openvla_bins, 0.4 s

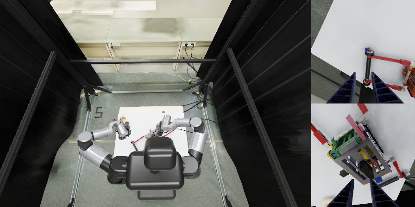R 3 300 1267, -23 48 84, 3 87 -49, 29. L -284 331 1220, -7 46 88, 78 -52 34, 28. Camera 1440, 1 -42 -91

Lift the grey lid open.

123 130 123 137 99 79 70 128 128 128 128 128 128 69
